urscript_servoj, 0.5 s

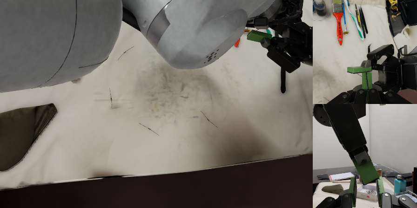R joints 73 -79 -113 -146 27 126 -131, 415 -207 224, 17 95 27, 98 -18 0, 34. L joints -67 7 16 -129 2 169 -48, 417 -218 248, 37 -40 -84, -16 -92 37, 0. Camera -10 -3 841, 39 -2 -92, 0 -100 2
servoj([1.2741, -1.3796, -1.9718, -2.5457, 0.4644, 2.1928, -2.2896]) # right
rq_move(155) # right
servoj([-1.1709, 0.1179, 0.2737, -2.2561, 0.0337, 2.9442, -0.8348]) # left
rq_move(254) # left

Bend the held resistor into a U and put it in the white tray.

servoj([1.2772, -1.3774, -1.9723, -2.5457, 0.4645, 2.1935, -2.2946]) # right
rq_move(226) # right
rq_move(255) # left
